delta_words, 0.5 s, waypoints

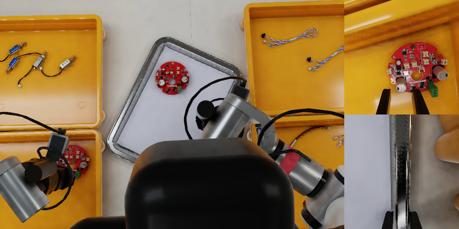R 125 1076 148, 6 99 13, 90 0 -43, 19. L -291 1057 32, 8 94 33, 97 0 -23, 28. Camera 1105, 0 99 16, 100 0 0

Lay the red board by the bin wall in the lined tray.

R right 0 close 19 L right 1 down 17 away 1 tipaway 0 close 28
